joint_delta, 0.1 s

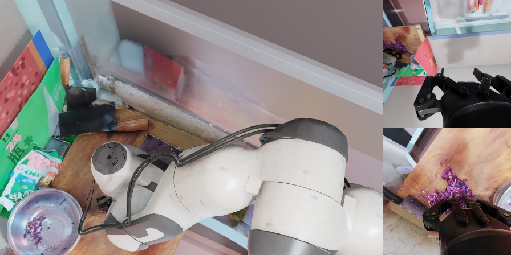R joints 29 16 -20 -138 11 154 42, 499 -184 51, 2 0 -100, 69 73 2, 26. L joints 3 -64 7 -161 4 127 6, 350 306 399, 50 2 -87, 2 100 3, 88. Camera 204 31 1250, 19 -37 -91, -89 -46 0

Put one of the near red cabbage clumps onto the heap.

R488520510538489466444499
